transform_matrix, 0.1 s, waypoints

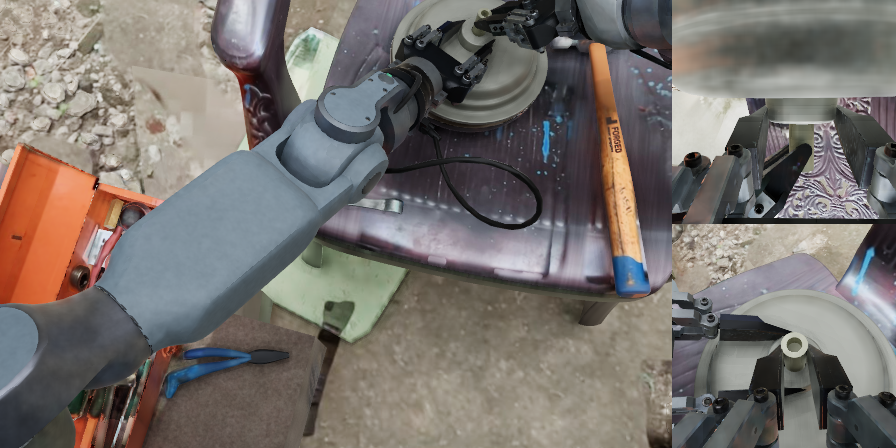R 733 -105 75, 35 59 -72, 71 -67 -20, 16. L 727 -96 50, 66 -54 -51, 63 78 -2, 40. Camera 301 18 859, 24 6 -97, 0 -100 -6
right matrix: 0.605 0.714 0.352 0.733 0.446 -0.670 0.594 -0.105 0.660 -0.203 -0.724 0.075; gripper: 0.016
left matrix: -0.407 0.627 0.664 0.727 0.311 0.779 -0.545 -0.096 -0.859 -0.015 -0.512 0.050; gripper: 0.040

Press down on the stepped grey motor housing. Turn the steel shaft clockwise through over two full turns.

right matrix: 0.625 0.690 0.366 0.731 0.430 -0.695 0.576 -0.103 0.652 -0.203 -0.731 0.074; gripper: 0.000
left matrix: -0.406 0.623 0.668 0.727 0.300 0.782 -0.547 -0.096 -0.863 -0.022 -0.505 0.051; gripper: 0.020
